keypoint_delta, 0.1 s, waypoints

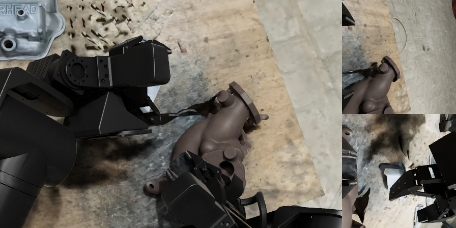R 113 750 80, -31 69 65, 68 -31 66, 32. L 89 723 210, 77 61 18, 11 14 -98, 91. Camera 851, 12 97 22, 99 -12 0

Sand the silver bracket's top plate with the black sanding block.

R519475557507484520467511474 L455511471523482539474486537
